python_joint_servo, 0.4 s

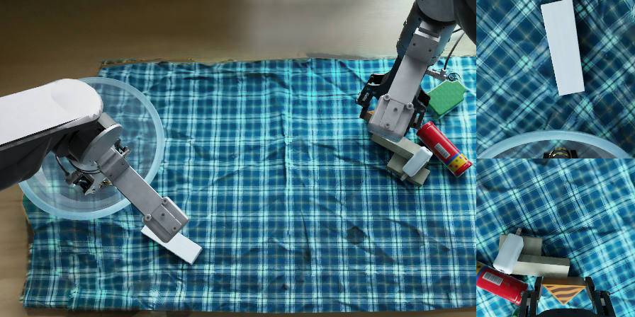R joints 81 17 -130 -32 24 -51 64, 496 -206 30, -21 14 -97, 52 86 1, 58. L joints -89 36 126 -86 4 9 -54, 446 215 16, 13 12 -98, -69 72 0, 29. Camera 146 -8 865, 34 3 -94, -6 -100 -5
right.servo_j([1.414, 0.297, -2.262, -0.554, 0.420, -0.898, 1.117])
right.gripper.move(0.058)
left.servo_j([-1.557, 0.622, 2.206, -1.508, 0.063, 0.156, -0.951])
left.gripper.move(0.029)

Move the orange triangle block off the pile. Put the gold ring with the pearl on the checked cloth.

right.servo_j([1.400, 0.286, -2.259, -0.518, 0.437, -0.918, 1.138])
right.gripper.move(0.044)
left.gripper.move(0.021)
